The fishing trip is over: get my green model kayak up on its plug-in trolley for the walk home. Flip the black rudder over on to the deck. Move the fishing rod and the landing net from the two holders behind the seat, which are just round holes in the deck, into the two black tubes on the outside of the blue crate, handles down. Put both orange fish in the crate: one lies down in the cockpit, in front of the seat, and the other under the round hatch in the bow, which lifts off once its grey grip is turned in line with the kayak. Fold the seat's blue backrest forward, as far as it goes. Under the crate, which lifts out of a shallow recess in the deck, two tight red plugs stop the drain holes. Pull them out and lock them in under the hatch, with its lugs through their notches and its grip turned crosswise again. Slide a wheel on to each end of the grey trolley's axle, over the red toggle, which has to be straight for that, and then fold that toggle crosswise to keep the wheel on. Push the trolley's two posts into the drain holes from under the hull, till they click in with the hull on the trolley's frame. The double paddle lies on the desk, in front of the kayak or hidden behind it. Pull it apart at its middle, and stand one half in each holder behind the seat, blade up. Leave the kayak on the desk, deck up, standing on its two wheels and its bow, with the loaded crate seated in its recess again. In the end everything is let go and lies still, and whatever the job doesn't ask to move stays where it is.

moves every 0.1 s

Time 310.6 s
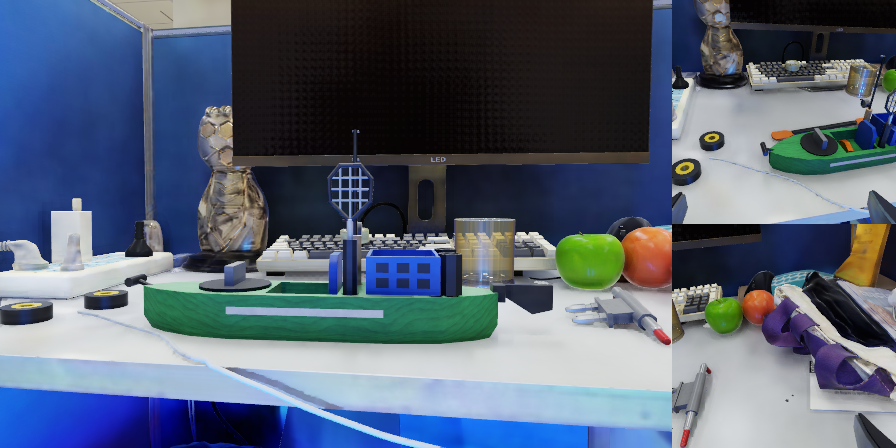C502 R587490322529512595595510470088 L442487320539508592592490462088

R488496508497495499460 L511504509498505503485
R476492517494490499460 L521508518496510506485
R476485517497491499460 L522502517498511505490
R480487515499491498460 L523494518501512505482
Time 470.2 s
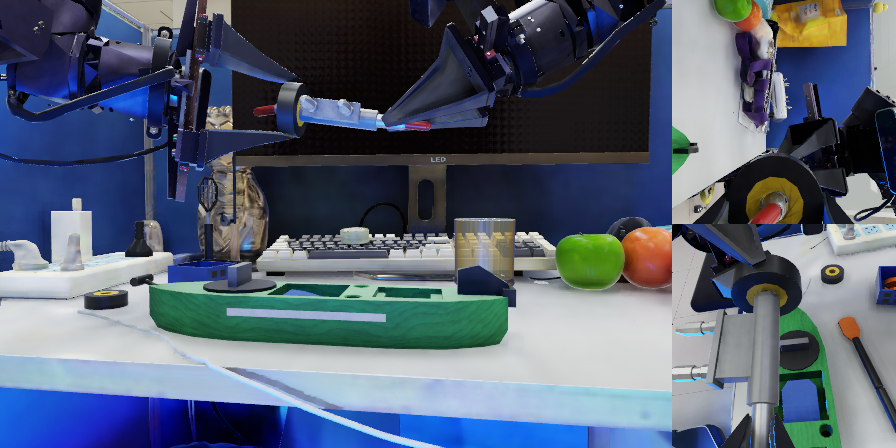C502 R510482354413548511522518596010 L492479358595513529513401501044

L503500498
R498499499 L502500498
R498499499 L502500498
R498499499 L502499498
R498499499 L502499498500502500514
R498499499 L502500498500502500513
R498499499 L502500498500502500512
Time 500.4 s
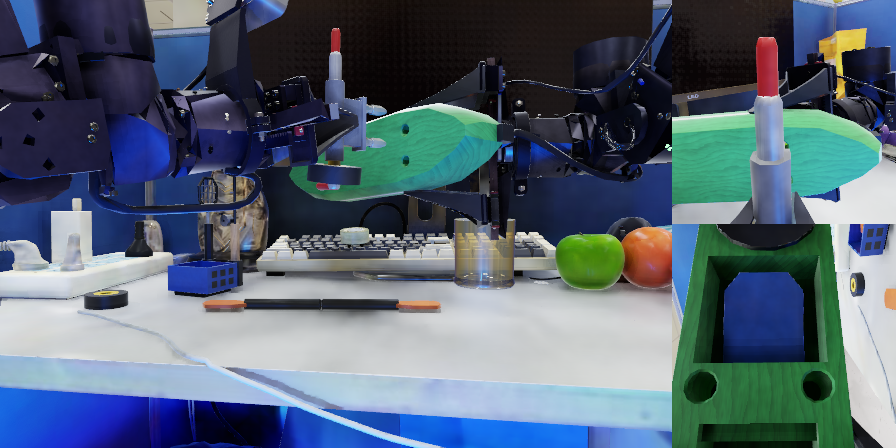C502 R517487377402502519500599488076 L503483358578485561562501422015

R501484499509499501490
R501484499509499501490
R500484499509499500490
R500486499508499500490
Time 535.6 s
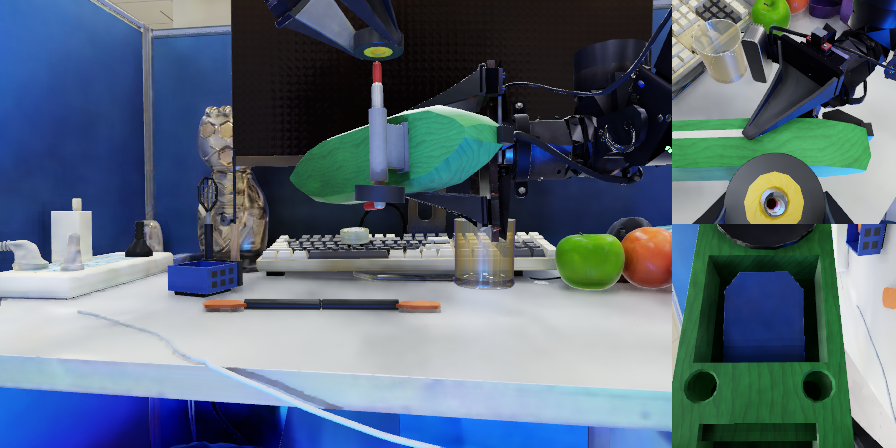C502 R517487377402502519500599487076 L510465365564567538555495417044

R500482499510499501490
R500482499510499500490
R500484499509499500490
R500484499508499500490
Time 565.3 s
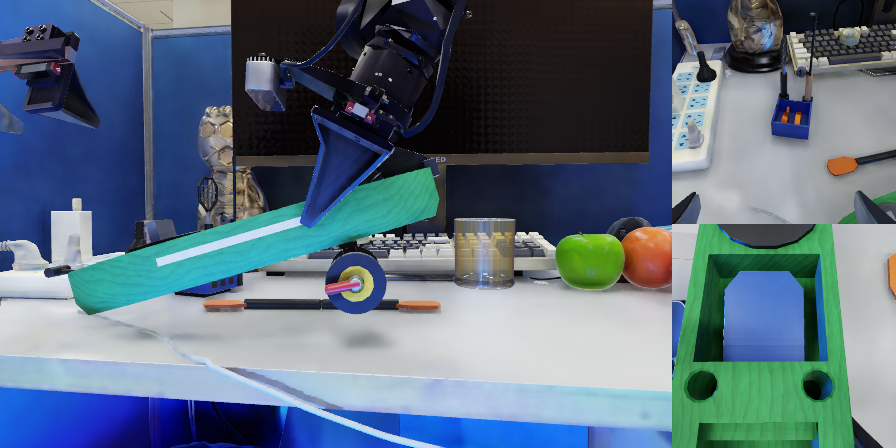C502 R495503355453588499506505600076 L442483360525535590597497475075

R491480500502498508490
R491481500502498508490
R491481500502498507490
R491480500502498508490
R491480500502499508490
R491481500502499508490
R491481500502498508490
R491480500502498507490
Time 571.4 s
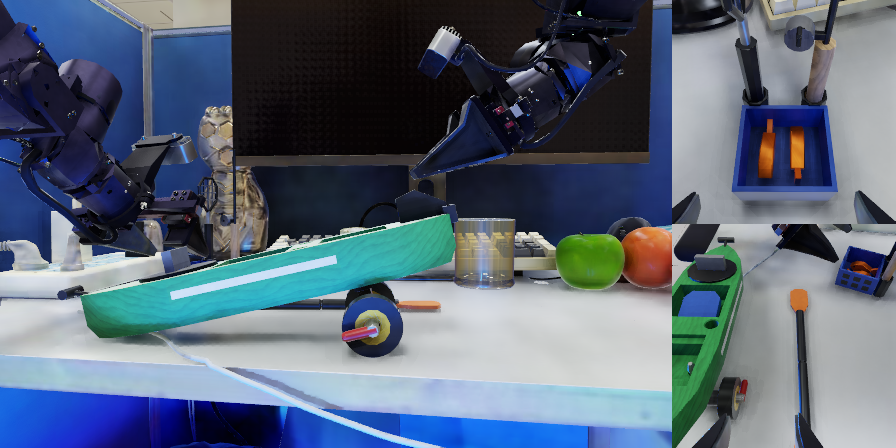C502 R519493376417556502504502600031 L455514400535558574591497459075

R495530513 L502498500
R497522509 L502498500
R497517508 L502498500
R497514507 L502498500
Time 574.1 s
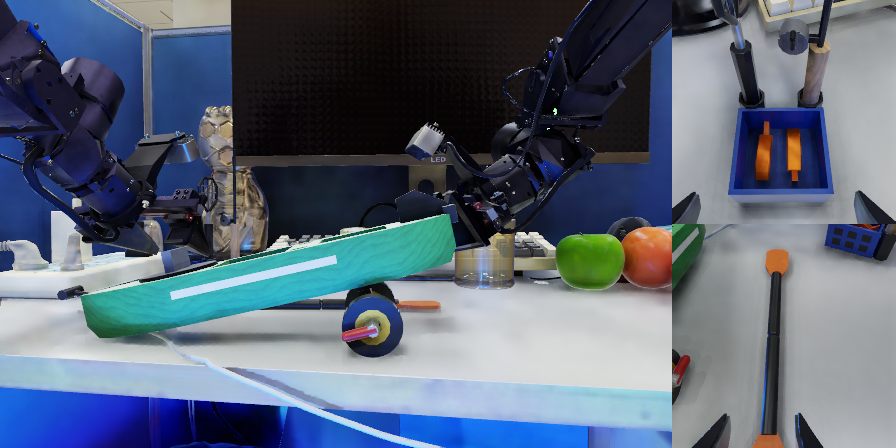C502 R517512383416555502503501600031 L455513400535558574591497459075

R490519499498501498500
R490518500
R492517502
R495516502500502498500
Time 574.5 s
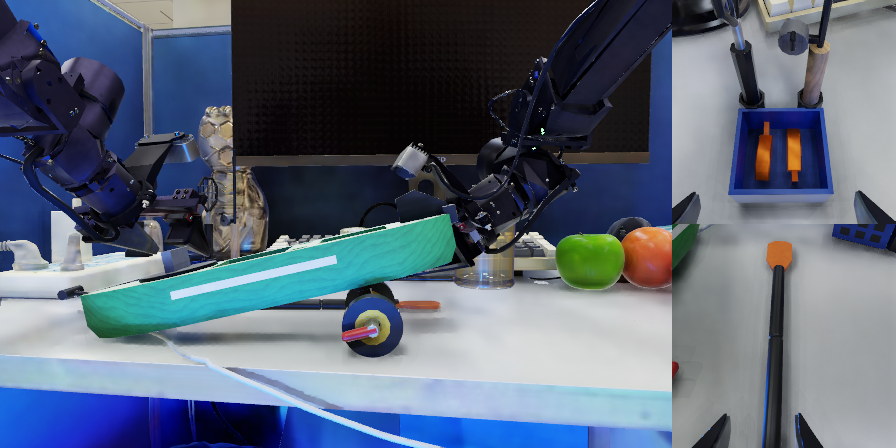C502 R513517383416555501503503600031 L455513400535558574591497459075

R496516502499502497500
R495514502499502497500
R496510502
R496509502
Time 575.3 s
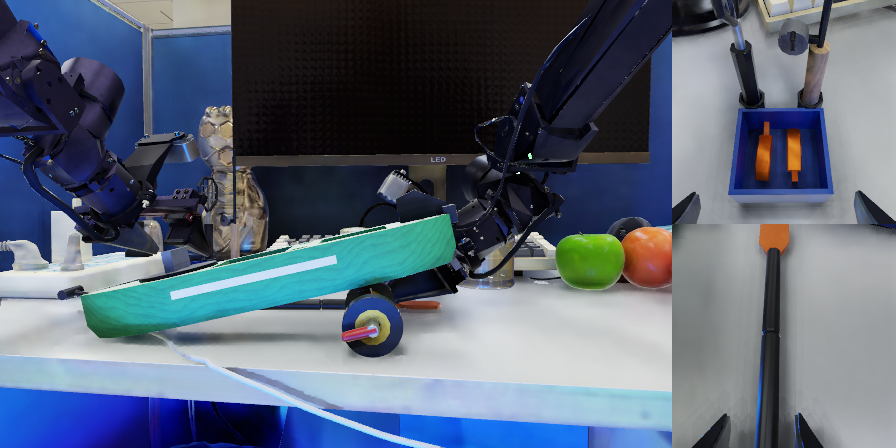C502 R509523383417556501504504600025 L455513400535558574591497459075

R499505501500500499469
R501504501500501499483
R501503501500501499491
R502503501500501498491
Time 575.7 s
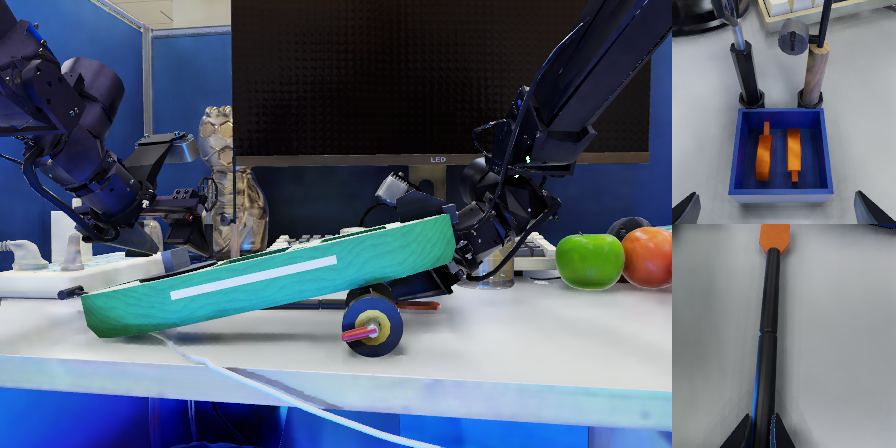C502 R509524383417555501504503600010 L455513400535558574591497459075

R502503500500501498491
R502503500
R502503500
R502503501
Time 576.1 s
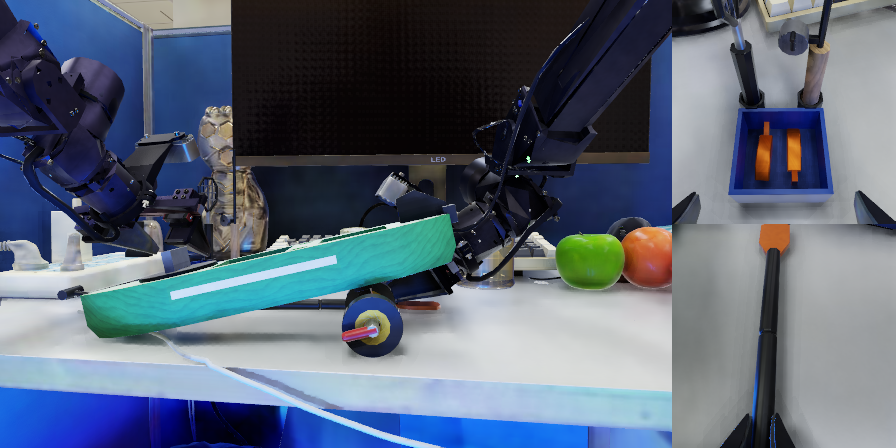C502 R509524383417555502504503600010 L455513400535558574591497459075

R502503500
R502503500
R502503501
R502503501
R502503501
R502503500
R502503500
R502503501
R502503501
R502503501
R502503500500500499514
R502503500501500500510
R502505500501501498507
R501505501501502496500
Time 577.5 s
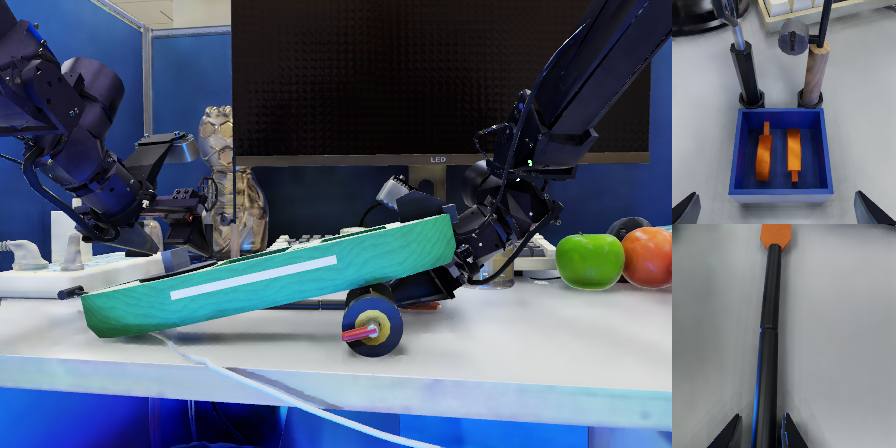C502 R509524383417555502504503600020 L455513400535558574591497459075

R501505501501502495500
R502504501501502496500
R502504501500501497481
R502504501500501497481
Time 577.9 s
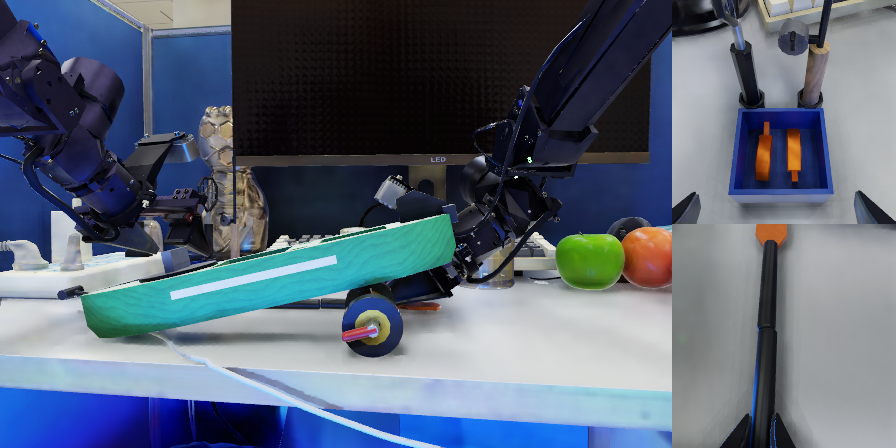C502 R509524383418557504505502600011 L455513400535558574591497459075

R501504499499501498491
R502504499499501498491
R502504500499501498491
R502504500
R502504499
R502504499
R501505499
R502504500
R502504500
R502504499
R502504499
R502504499
R502504500
R502504500
R502504499
R502504500
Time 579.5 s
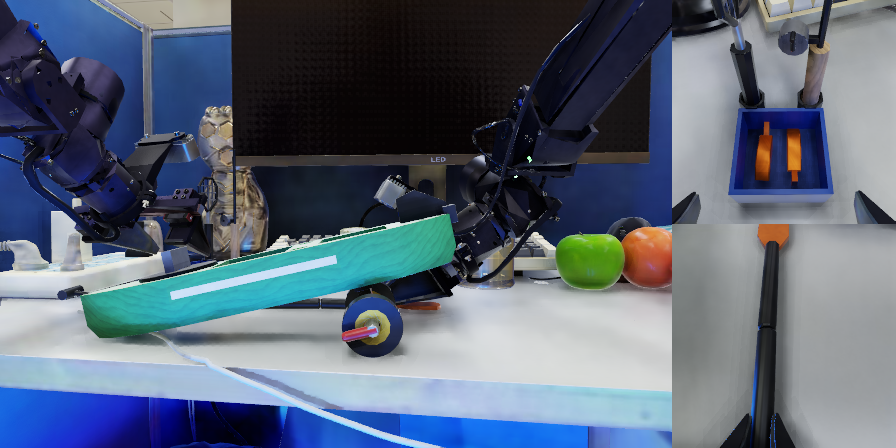C502 R509524383418557504506502600010 L455513400535558574591497459075

R505490498 L503508505500500501500
R509475497 L506515511500500502500
R511464497 L508522513499500503500
R515459497 L507521511
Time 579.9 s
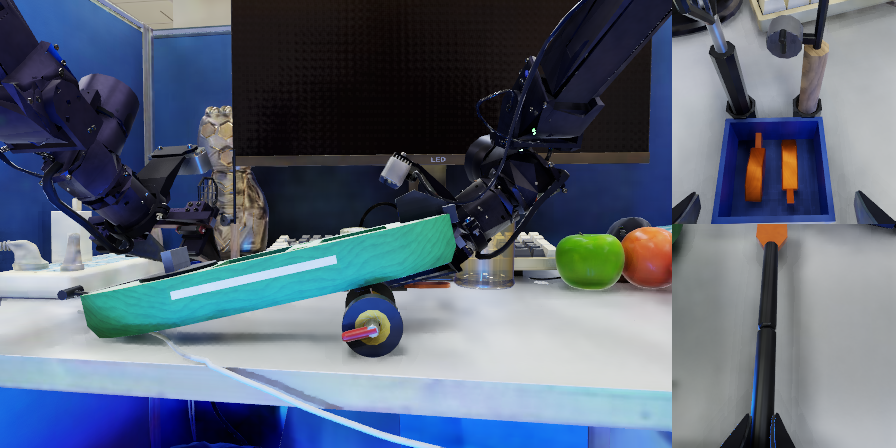C502 R512518382420560503507504600010 L458517404535558573590499457075

R522462495 L504516511
R525464493 L503515511
R516474495501499503491 L501512507
R514472495502499503491 L500508503500499501460
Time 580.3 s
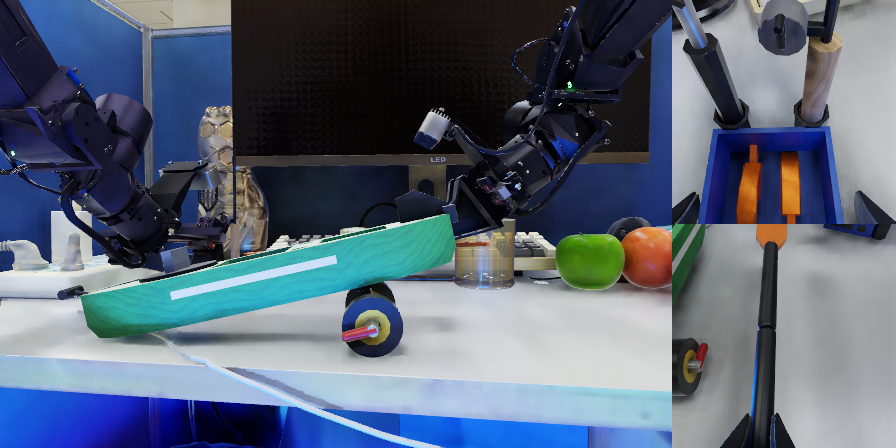C502 R520509381421561504508504600010 L459521407535559573590499457075

R516469493501498503491 L499504501500499501460
R522461492502498503491 L499504501500499501460
R516471495502499504491 L499505501500499501460
R514473490501499504491 L499505501500499501460
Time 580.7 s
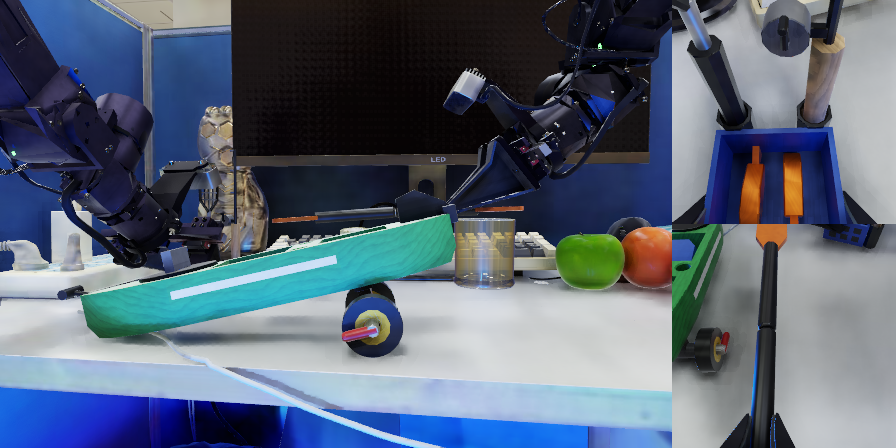C502 R528500378421561504508504600011 L459521407535558573591499458060

R514471486501498503491 L499504501500499500460
R516467485501499503491 L499504501
R515470479502499504491 L499504501
R512474472502499504491 L499504501
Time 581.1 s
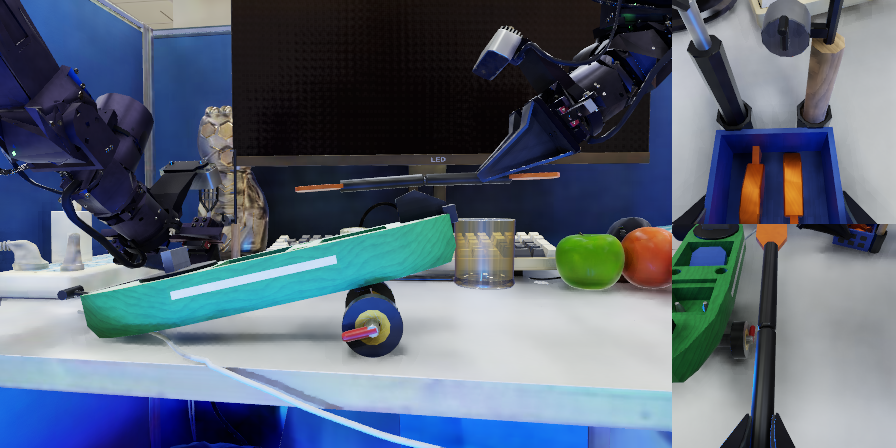C502 R535491372421561504507504600011 L459521407535558574591500458060

R507479474501499504491 L500504501
R503484472502499504491 L499504500
R500489467501499504491 L499504499
R498489464502499504491 L499504499
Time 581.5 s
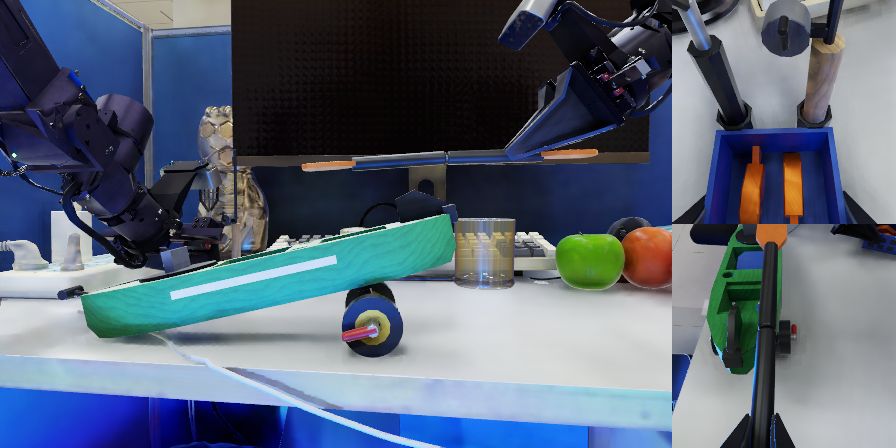C502 R537488361420560502507505600011 L459521407535558574591500458060

R498489465503499504491 L499504500
R498490464503499504491 L499504499
R497491464503499504491 L499504499
R497492478502499504491 L499504499
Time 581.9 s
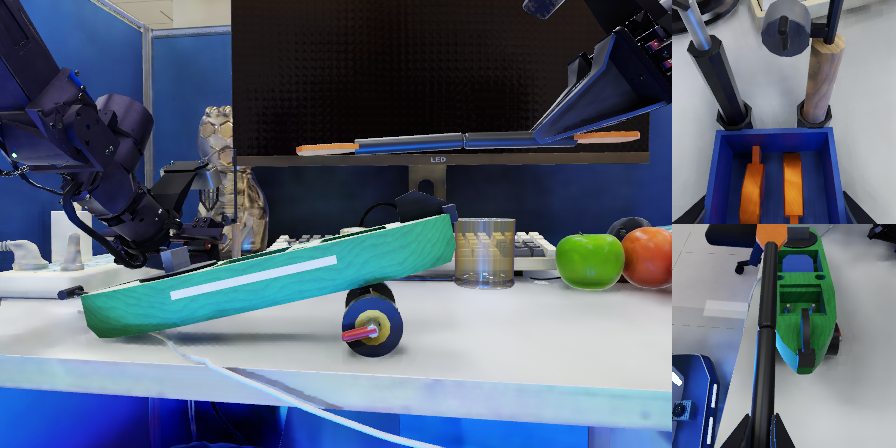C502 R536486345420560502506504600011 L460521407535558574591500458060

R497492478502500504491 L499504499
R497493470501500504491 L499504499
R497491465502499503491 L499504499
R497493476501499503491 L499504499
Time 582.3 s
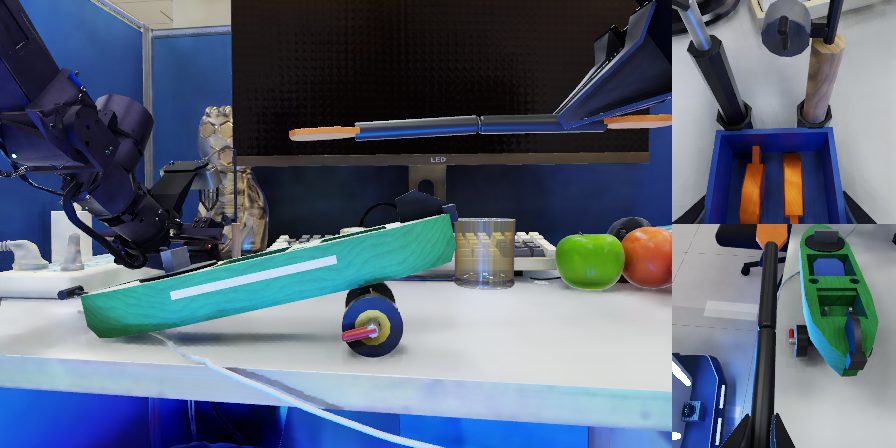C502 R536485334419559503505503600011 L460521408535557574591500458060

R498494481501500503491 L499504499
R498495482501500503491 L499503499
R498494483501500504491 L499503499
R498495486501500504491 L499503499
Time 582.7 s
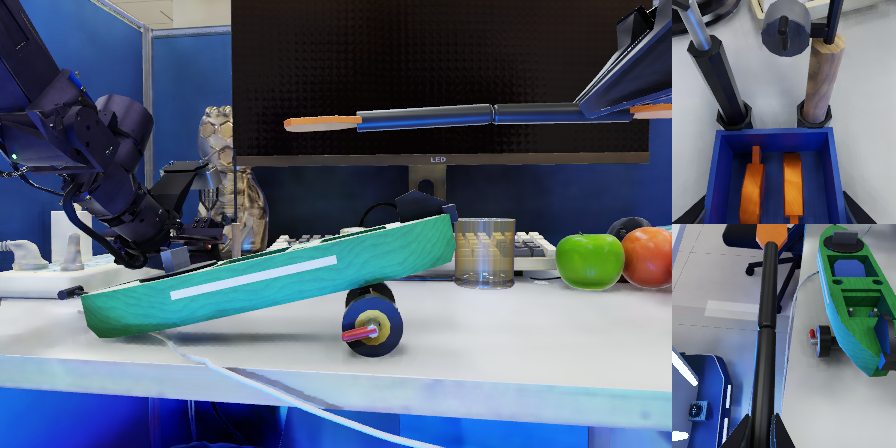C502 R536485327419559503505502600011 L460521408534557574591500458060

R497495488500500504491 L499503499
R497494491501499503491 L499503499
R497494492501499503491 L499503499
R497494492501500503491 L499503499
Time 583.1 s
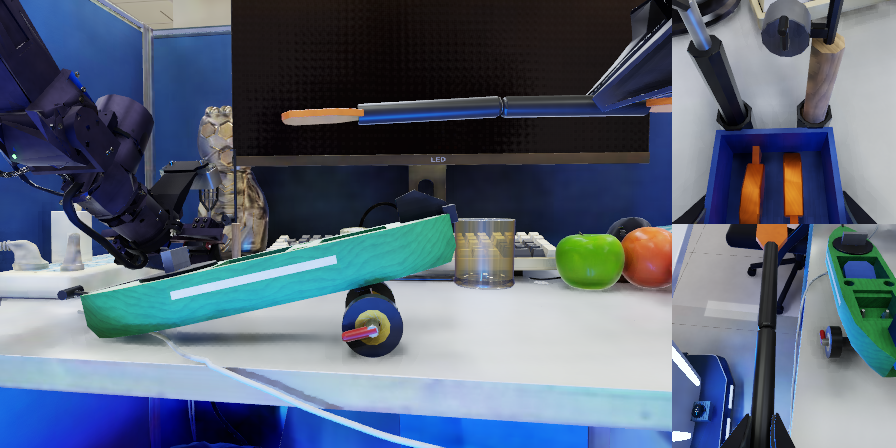C502 R536485324419559503505502600011 L460521408534557574591500458060

R497495492500500503491 L499503499
R497495492500500503491 L499503499
R497496495500500503491 L499503499
R498496498500500503491 L499503499
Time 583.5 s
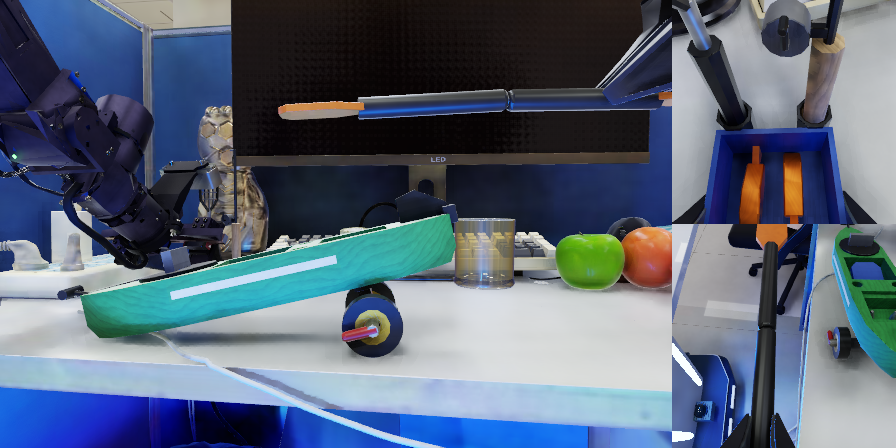C502 R536484321419559503505501600011 L460521408534557574591500458060

R498496500500500503491 L499503499
R497496500500500503491 L499502499
R497496500500500503491 L499502499
R497496500500500503491 L499502499
R498496500500500503491 L499502499
R498496500500500503491 L499502499
R497495500500500503491 L499502499
R497495500500500503491 L499502499
R497496500500500503491 L500502499
R497496500500499503491 L499502499
R497496500500499503491 L499502499
R497495500500500503491 L500502499
R497495501500500503491 L500502499
R497495501500500503491 L499502499
R497495500500500503491 L500482499
R497495501500500503491 L500463499
R497495500500500503491 L505451493501503500490
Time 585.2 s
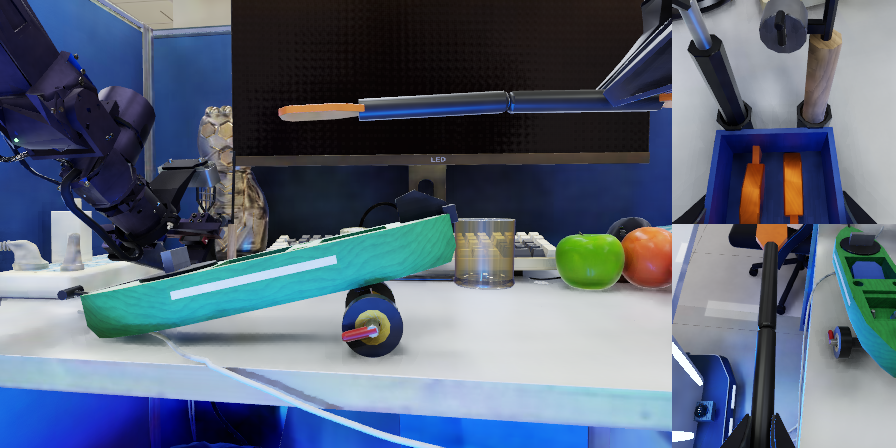C502 R536484321419559503505501600011 L458519405531564570592499460060

R497495500500500503491 L513440492506506497490
R497495500500500503491 L522440489511514494490
R497495500500500503491 L528450484513521493490
R497495500500500503491 L530462477512525492490
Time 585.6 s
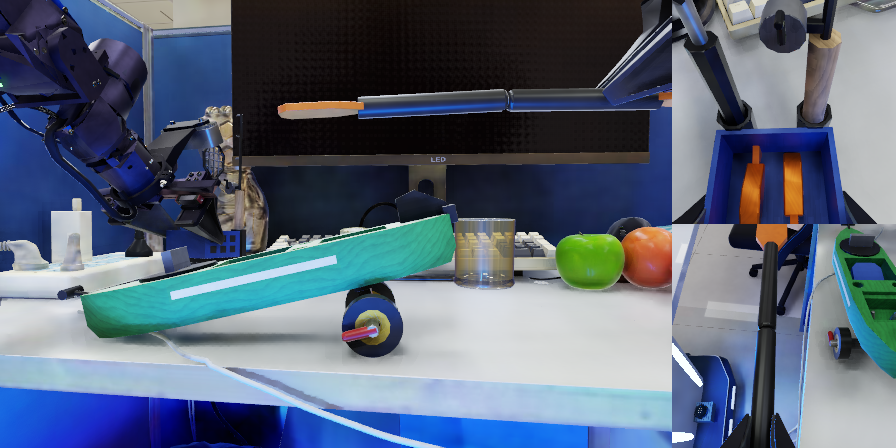C502 R536484321419558503505501600011 L462510398542562566585498448060

R498496500500500503491 L531463476513526492490
R499497501 L524462487513519493490
L524461486514518493490
L526462480514521492490
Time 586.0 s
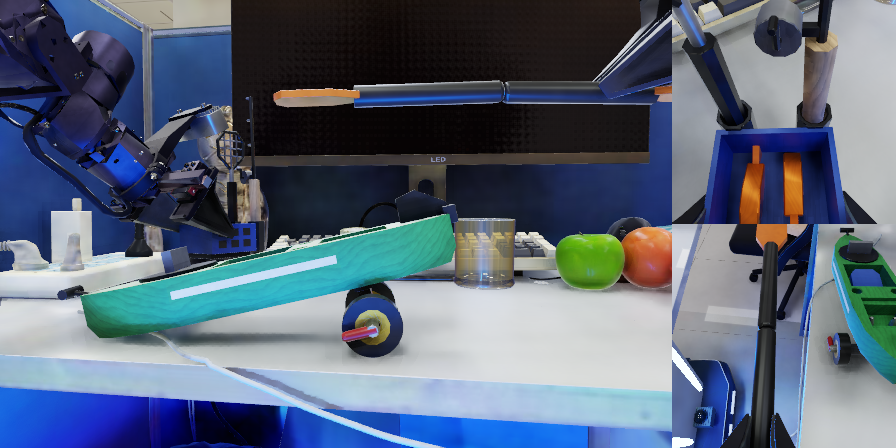C502 R535483321418557503505501600011 L468507389557558558573496432060

L525464484513518492490
L527463482513519492490
L528463477514521492490
L524464481513519492490
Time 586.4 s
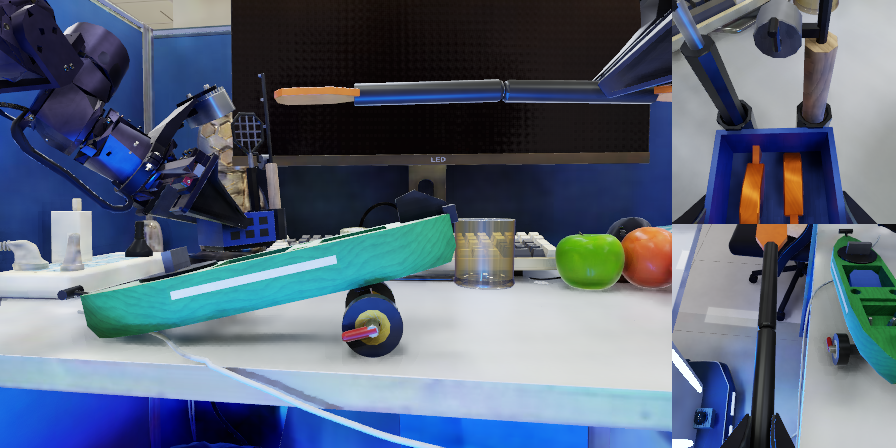C502 R536483321418557503505502600011 L473505382568553550561495421060

L525465479513520492490
L526465475513522492490
L524467479512519492490
L525467476511520492490
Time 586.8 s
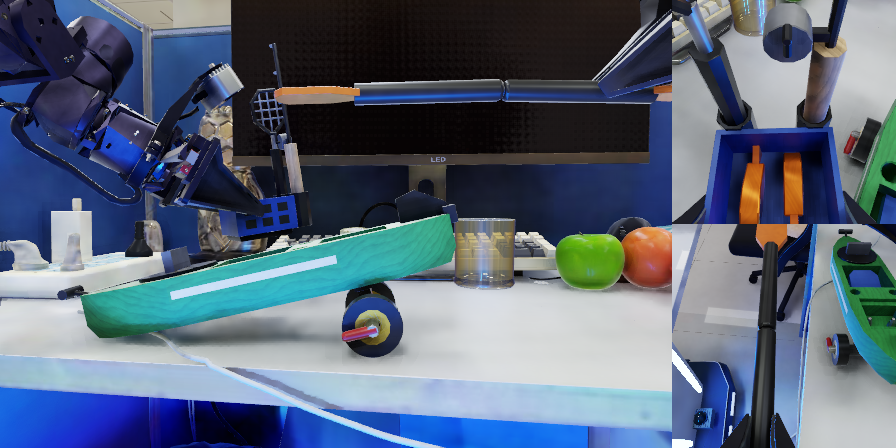C502 R536483321417556503505501600011 L480501374579548538544497410060

L525467472512522492490
L522468476511519492490
L523468474511520491490
L523469472511521491490
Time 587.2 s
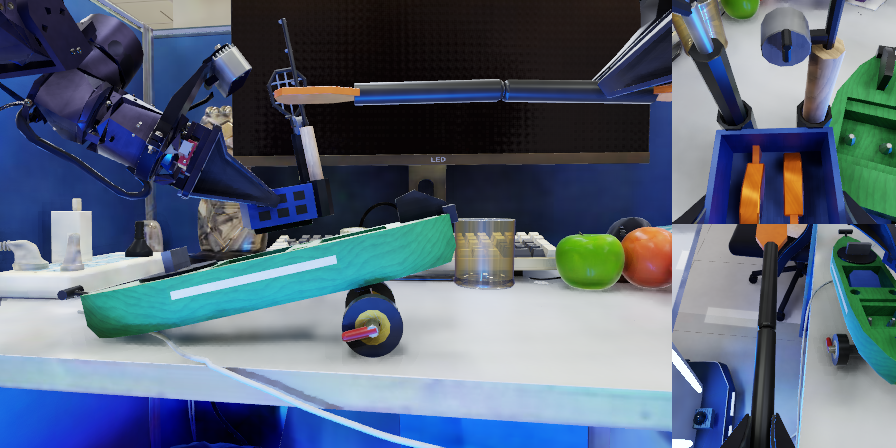C502 R536483321417556503505501600011 L486499365587544523526499403060

L521470475510519491490
L521469477510518491490
L519469481511517491490
L519470481510517490490
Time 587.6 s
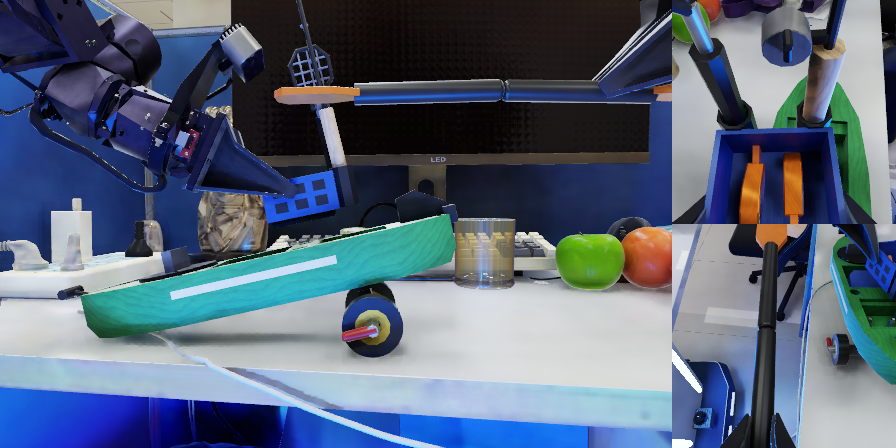C502 R536483321417556503505501600011 L492497358591540509509502400060

L516473484509515490490
L514479490507510492490
L514482494507507493490
L514482496506506493490
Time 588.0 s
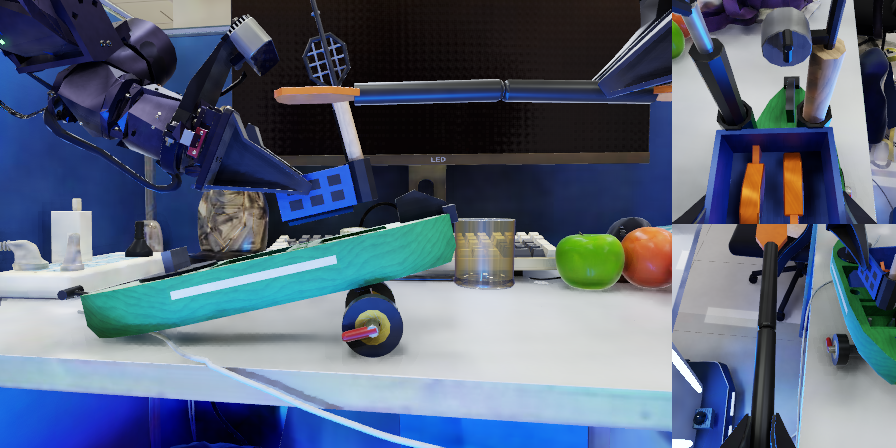C502 R536483321417556503505501600011 L495496355592538503502504400060

L513483498506505493490
L512484498506504493490
L512483499507504493490
L511484499506503493490
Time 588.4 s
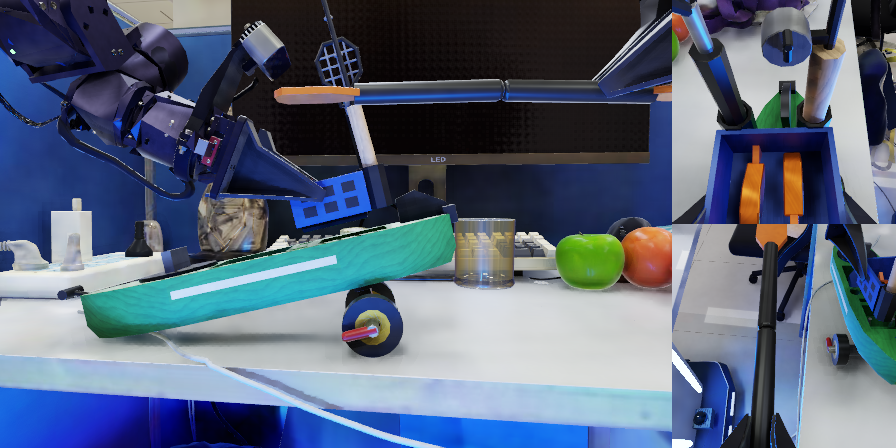C502 R536483321417556503505501600011 L498498354593538503501504400060

L509483499506503494490
L507481499505504494490
L505480499506504494490
L505480499506504494490
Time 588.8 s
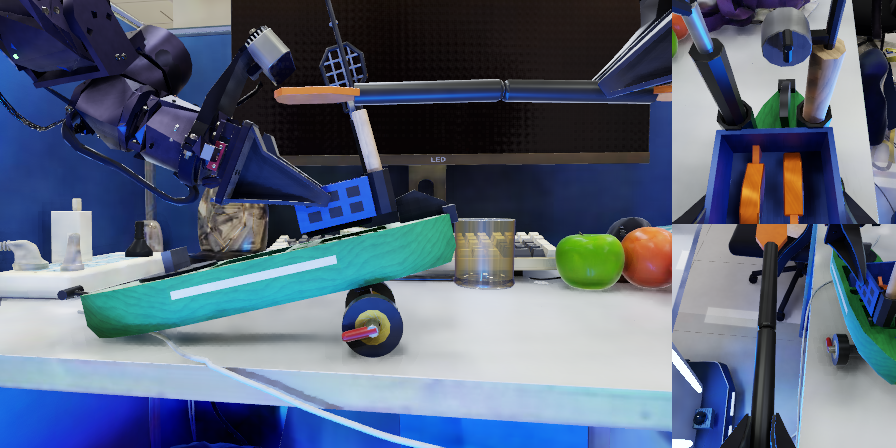C502 R536483321417556503505501600011 L498499354592538503502504400060

L505479499506504493490
L505479500506504493490
L505479500506504493490
L505479499506504494490
L505479499506504494490
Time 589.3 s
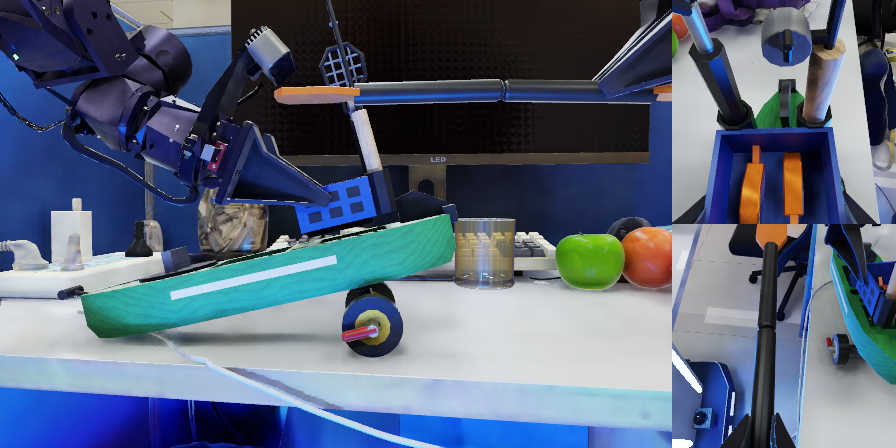C502 R536483321417556503505501600011 L498499354592538503502504400060

L505479499506504494490
L505479500506504493490
L505479500506504493490
L505478500506504493490
L500500500500500500490
hold
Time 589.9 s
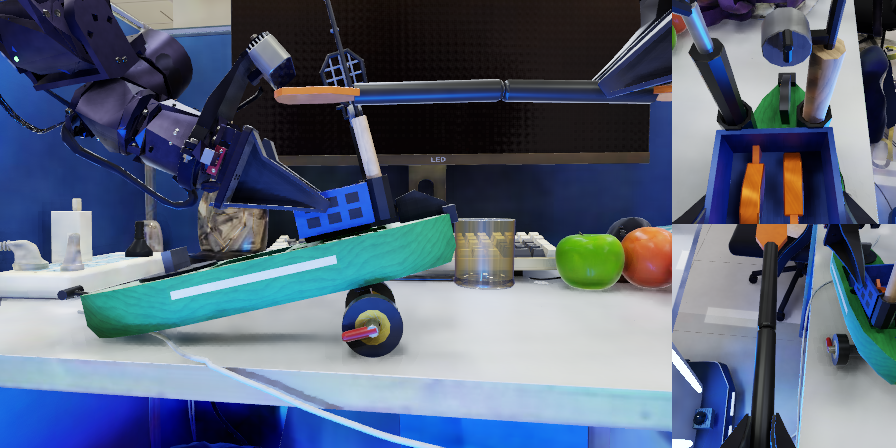C502 R536483321417556503505501600011 L498500354592539503502502400060

L501495500
L502492500503501498490
L502493500503501498490
R501504500500500499490 L502493500503501498490
R505510500499500496490 L502492500502501498490
R507513500499501495490 L502493500502501498490
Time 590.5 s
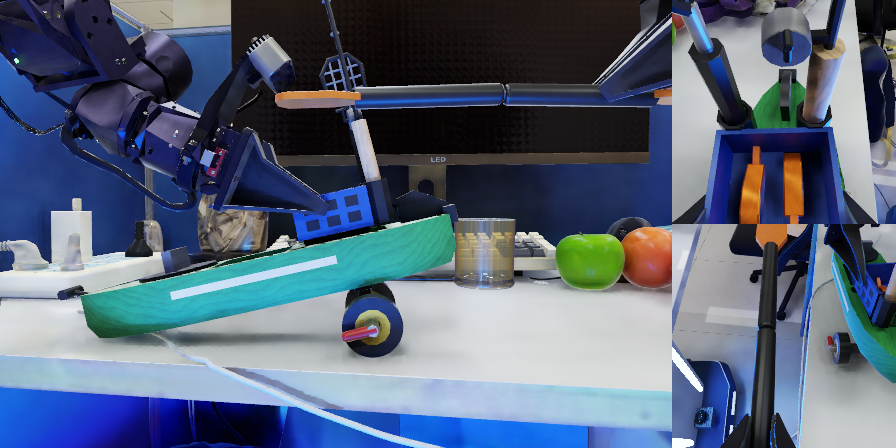C502 R536484321418557503505502600011 L498500354592540503503502400060

R506511500499500495490 L502493500502501498490
R503506500500500497490 L502492500503501498490
R502504500 L502492500503501498490
R502503500 L502493500503501498490
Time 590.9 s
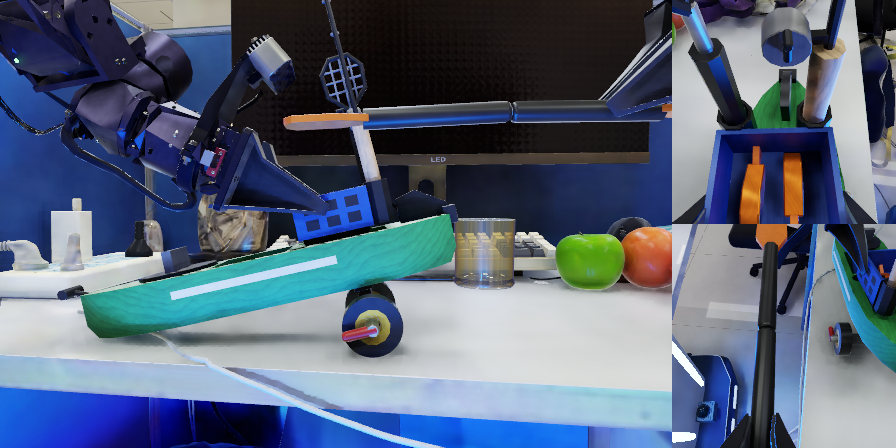C502 R537486321419559503505502600011 L498500354592540503503502400060

R502503499 L502493500503501498490
R502503499 L502492500503501498490
R502503499 L502492500503501498490
R502503500 L502493500503501498490
R502503500 L502493500502501498490
R501502500 L502492500503501498490
R501502499 L502492500503501498490
R501502499 L502493500503501498490
R501502500 L502493500503501498490
R501503500 L502492500503501498490
R501503500 L502492500503501498490
R501503500 L502487500503502498490
R501502499 L503481500503502498490
R501502499 L506480499506503495490
R501502499 L509478499510505491490
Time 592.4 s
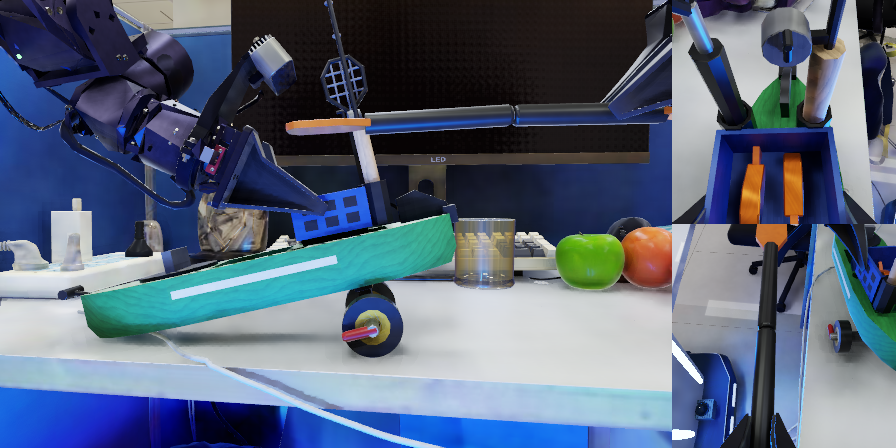C502 R537486321419559503505502600011 L498500354591541503503501400060

L512477499512506488490
L512476499512506488490
L510477498509506490490
L508478497507505492490
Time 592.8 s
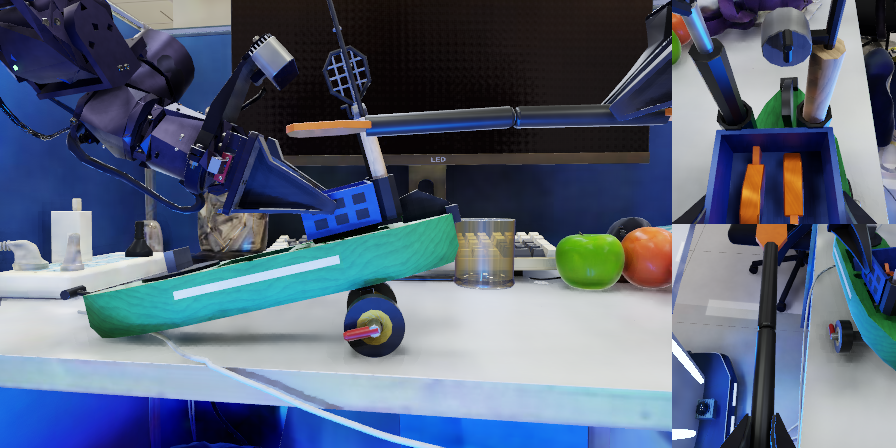C502 R537486321420559503505502600011 L499500355593537504502507400060

L506479497506505493490
L506479497505505493490
L506479497505505493490
L506479497505505493490
L506479496505505493490
L506479497505505493490
L506479497505505493490
L506479497505505493490
L506479497505505493490
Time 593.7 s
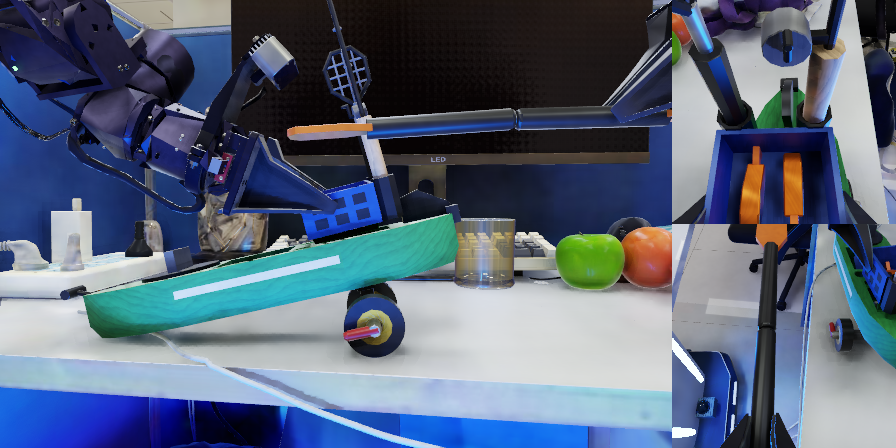C502 R537487321420560503505502600011 L499499355593536504502507400060

L506479496505505493490
L505482497505504494490
L503487499504503496490
L502488499503502497490
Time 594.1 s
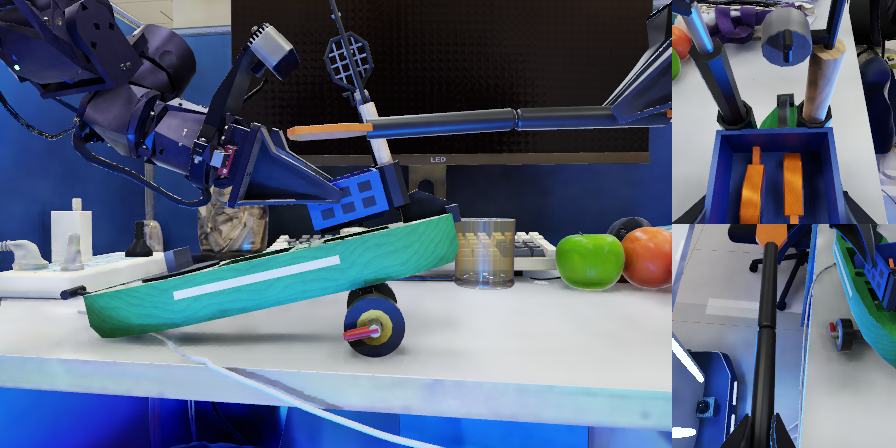C502 R537487321420560503505502600011 L501497354594533503499509400060

L501489499503502497490
L501489499503502497490
L501489499503502497490
L501489499503502497490
L501490499503502497490
L501490499503502497490
L501491499502501498490
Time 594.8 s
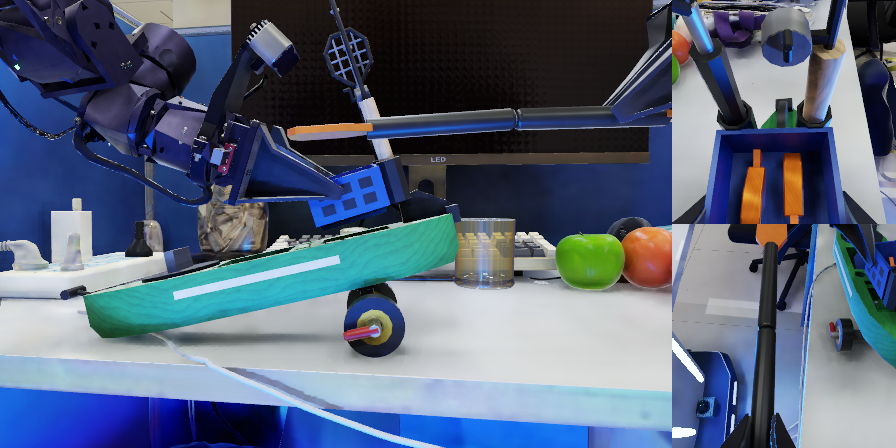C502 R537487321420560503505502600011 L501497354595532502499510400060

L501492500
L501492500
L501493500
L501493500
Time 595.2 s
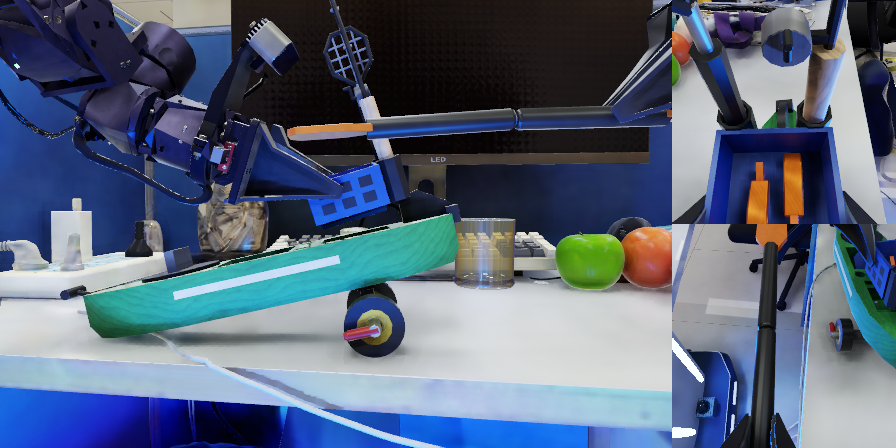C502 R537487321420560503505502600011 L501496354595532502499510401060

L501493500
L501493500
L501493500
L500494500
L500496499
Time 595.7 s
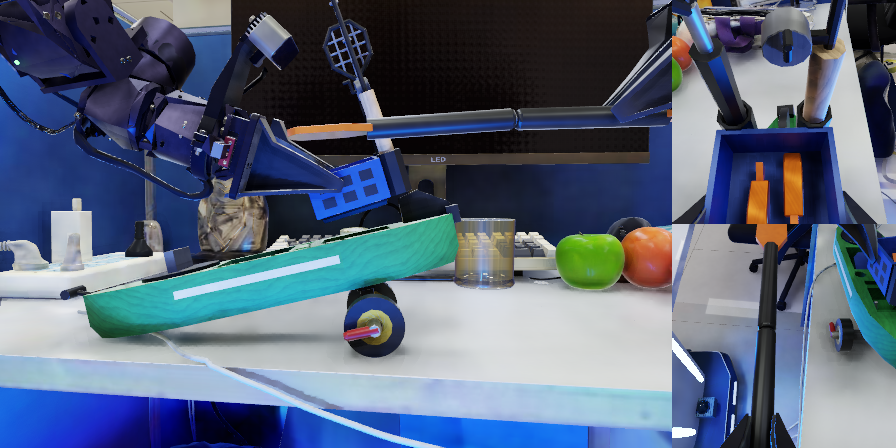C502 R537487321420560503505502600011 L501495354595531502498511401060

L500498499
hold
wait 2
L501504500
L501509499498500501490
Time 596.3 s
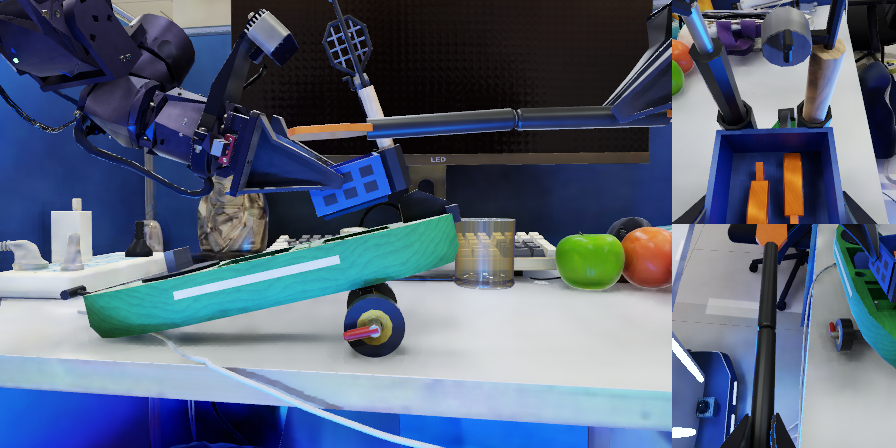C502 R537487321420560503505502600011 L501495354595530502498512401060

L502512499497500501490
L502516499496500502490
L502515499497500501490
L502513500
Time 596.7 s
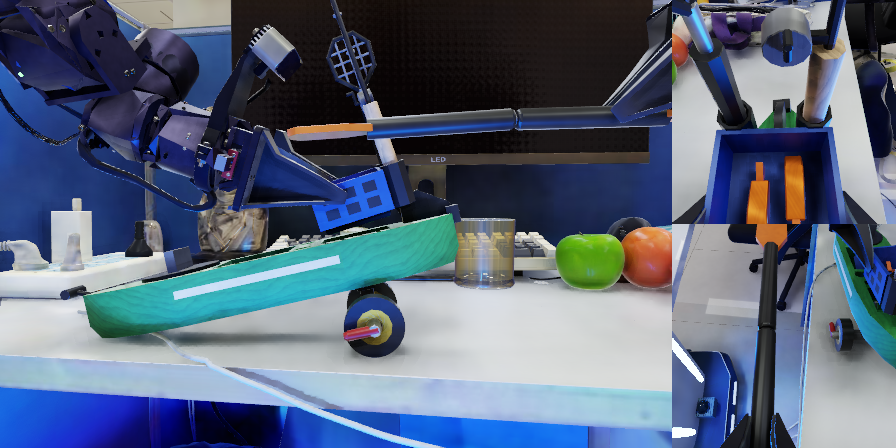C502 R537487321420560503505502600011 L502498354595531501498510401060

L499510499
L497508497
L496507496
L495505496
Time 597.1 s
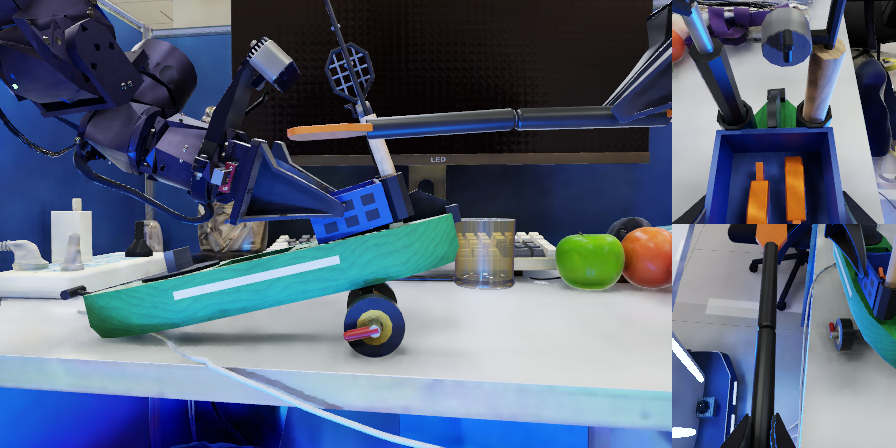C502 R537487321420560503505502600011 L501500353595531501498509400060

L496503497
L498503498
L500504499498501502490
L500505499496501504490
